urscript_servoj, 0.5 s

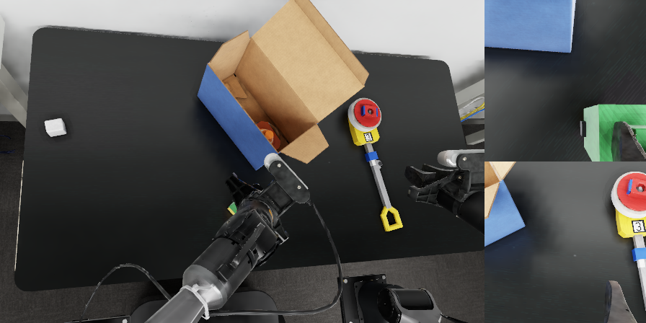R joints -8 54 -49 7 51 -11, 252 -314 279, 62 2 -79, 2 -100 -1, 30. L joints -54 90 -63 3 38 -5, 237 -17 199, 30 -39 -87, -80 -59 -2, 18. Camera 163 197 850, 22 -27 -94, -12 -96 25
servoj([-0.1311, 0.9490, -0.8533, 0.1194, 0.8933, -0.1920]) # right
rq_move(178) # right
servoj([-0.9385, 1.5626, -1.1044, 0.0497, 0.6645, -0.0861]) # left
rq_move(209) # left

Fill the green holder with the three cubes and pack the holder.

rq_move(179) # right
servoj([-0.9344, 1.5815, -1.0589, 0.0403, 0.5841, -0.0809]) # left
rq_move(255) # left
